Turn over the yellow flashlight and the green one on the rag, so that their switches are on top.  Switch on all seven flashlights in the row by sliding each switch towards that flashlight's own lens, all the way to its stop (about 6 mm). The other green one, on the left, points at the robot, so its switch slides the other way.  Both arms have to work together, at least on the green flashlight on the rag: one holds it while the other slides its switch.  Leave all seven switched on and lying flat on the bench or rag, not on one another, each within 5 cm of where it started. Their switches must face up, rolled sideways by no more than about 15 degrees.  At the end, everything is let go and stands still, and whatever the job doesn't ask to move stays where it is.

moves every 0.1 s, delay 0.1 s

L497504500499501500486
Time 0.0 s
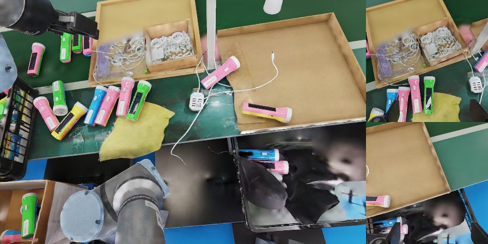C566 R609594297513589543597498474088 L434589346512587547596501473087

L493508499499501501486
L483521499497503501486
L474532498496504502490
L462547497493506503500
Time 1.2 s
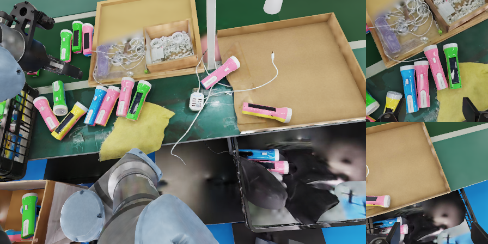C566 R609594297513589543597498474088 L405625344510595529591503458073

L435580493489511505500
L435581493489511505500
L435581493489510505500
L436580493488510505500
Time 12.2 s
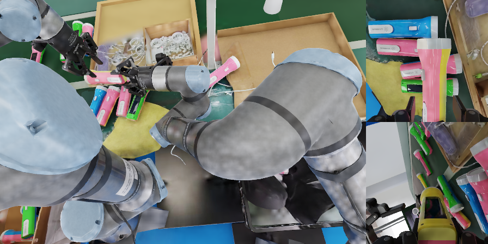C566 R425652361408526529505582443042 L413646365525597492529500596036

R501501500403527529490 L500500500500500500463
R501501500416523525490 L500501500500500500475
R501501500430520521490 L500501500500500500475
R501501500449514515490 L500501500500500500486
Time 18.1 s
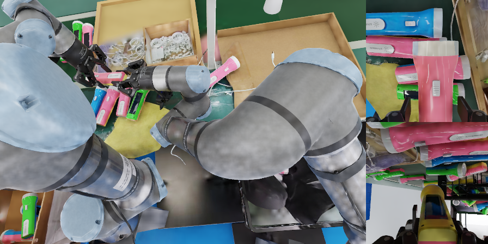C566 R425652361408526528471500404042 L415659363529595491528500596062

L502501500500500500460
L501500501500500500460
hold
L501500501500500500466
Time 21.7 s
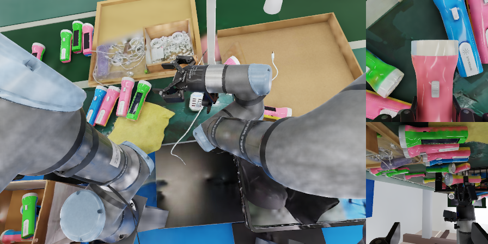C566 R463641349408526528471500404088 L367673340504600506583500444042

hold
hold
hold
L500511500
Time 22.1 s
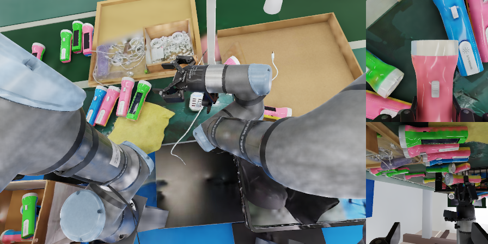C566 R463641349408526528471500404088 L367673340504600506582500443042

L500521501501499499490
L500535501
L501545501
L501544500
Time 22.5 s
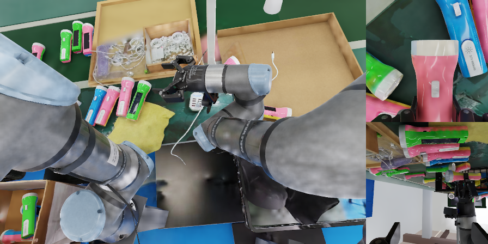C566 R463641349408526528471500404088 L367679340504600506582500443042

L501540500
L501530500
L501522500
L501514500
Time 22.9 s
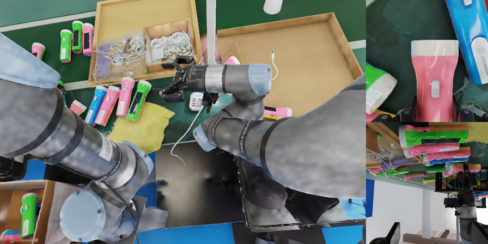C566 R463641349408526528471500404088 L367688340504600506583500444042

L501508500
L501504500500500500514
L501502500500500500512
L500501501500500500512
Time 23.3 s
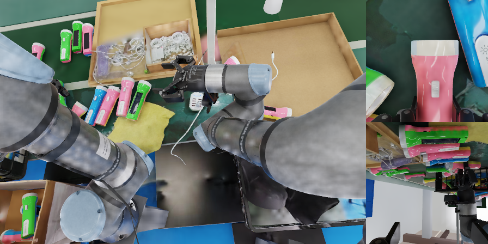C566 R463641349408526528471500404088 L367690340504600507583500444042

L500501501500500500512
L500501501499500500509
hold
hold
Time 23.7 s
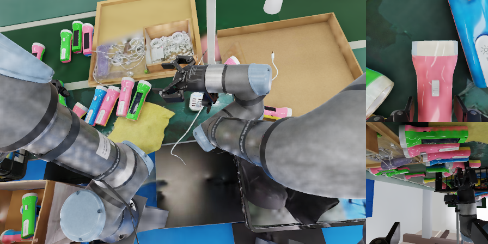C566 R463641349408526528471500404088 L367690340504600506583500444054

hold
hold
L500490500
L500481499
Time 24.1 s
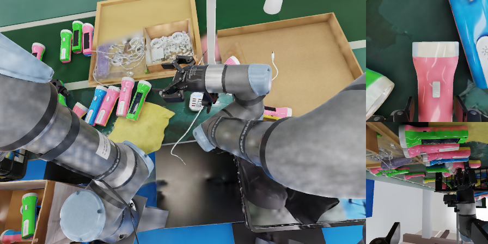C566 R463641349408526528471500404088 L367690340504600506583500444054

L503461500
L505443501
L526447507501497500520
L546455513501494500520
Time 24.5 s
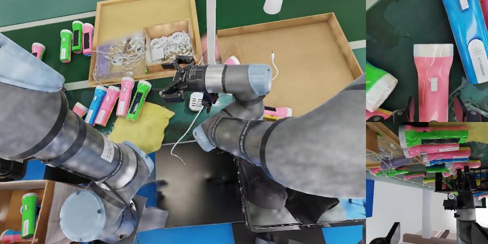C566 R463641349408526528471500404088 L368681340504600505583499444054

L567470518500492500520
L581482523500490500520
L590490525500490500506
L595495525500489500500
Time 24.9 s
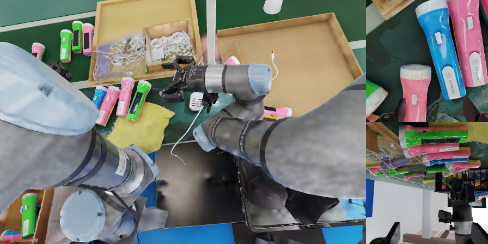C566 R463641349408526528471500404088 L387673346504600506587499451074

L597497525500489501500
L598497526500489501500
L598498526500489501500
L598498526500489500500
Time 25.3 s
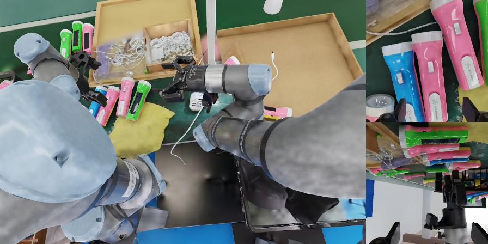C566 R463641349408526528471500404088 L407673351503600506591500458073

L589498524500490500500
L581498522500490500500
L563499517500492500500
L548499513500494500500
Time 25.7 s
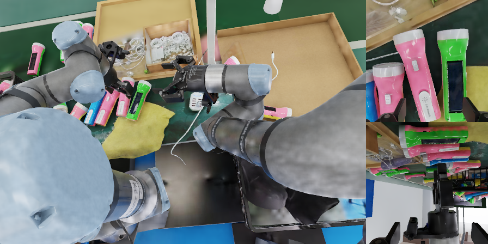C566 R463641349408526528471500404088 L430672357502600506594500466073

L530499508500496500500
L518499505
L509499503
L504500501
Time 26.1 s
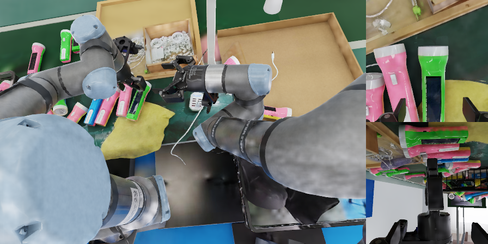C566 R463641349408526528471500404088 L436672358502600506595500469073

hold
hold
hold
hold
L500502500500500500480
